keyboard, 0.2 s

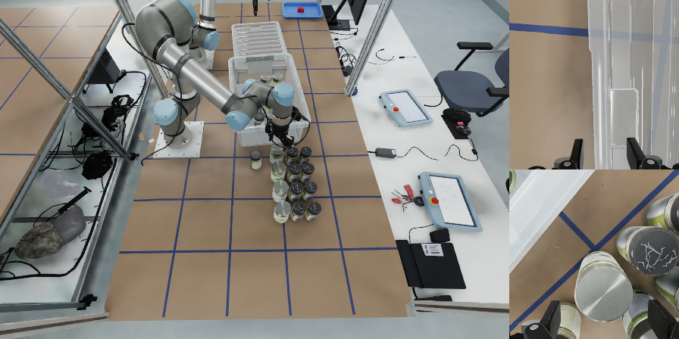R 96 846 617, 0 100 0, 73 0 -68, 80. L -10 900 1934, 0 100 -1, 10 -1 -99, 44. Camera 997, -1 87 50, 100 2 0

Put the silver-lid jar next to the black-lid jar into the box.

R> f5 s1 x1
